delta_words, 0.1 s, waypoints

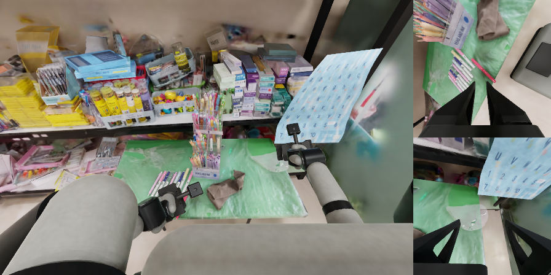R 353 611 527, 15 65 74, 98 -22 -1, 90. L -113 645 310, 17 87 46, 38 37 -85, 22. Base. Camera 781, -1 71 70, 100 2 0

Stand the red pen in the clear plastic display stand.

R close 1 L left 25 down 35 near 17 ccw 19 tipright 11 open 1 B500500500
